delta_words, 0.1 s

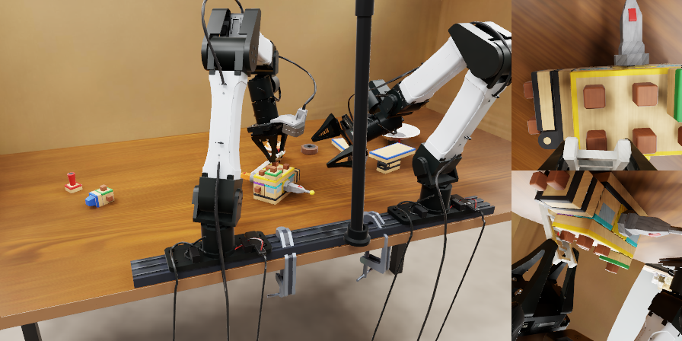R 165 401 1036, -90 42 -13, 29 34 -90, 95. L 47 423 1061, 22 96 -15, -57 0 -82, 32. Camera 517, 0 40 92, 100 1 0

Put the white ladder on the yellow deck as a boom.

R right 0 tipaway 0 open 1 L up 4 away 1 tipaway 0 close 32
